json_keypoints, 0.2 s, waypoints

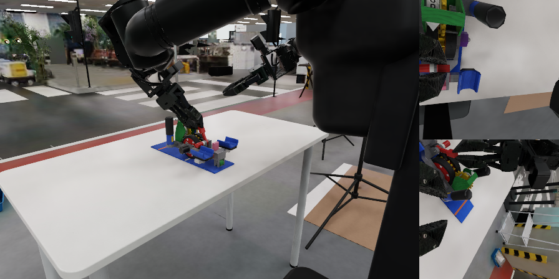R 460 -156 209, 59 62 -51, 72 -69 0, 36. L 422 19 124, -43 -50 -75, -87 0 50, 12. Camera -232 644 403, 65 -68 -34, -72 -70 0
{"right": {"points": [388.2, -230.3, 269.7, 439.3, -136.2, 208.7, 479.8, -174.9, 208.6]}, "left": {"points": [473.8, 79.3, 214.4, 408.5, 19.1, 132.1, 436.0, 19.2, 116.3]}}

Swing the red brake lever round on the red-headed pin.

{"right": {"points": [388.6, -230.5, 269.7, 439.3, -136.1, 208.6, 480.1, -175.0, 208.3]}, "left": {"points": [478.1, 79.6, 212.8, 417.2, 19.4, 128.2, 434.4, 19.6, 118.1]}}
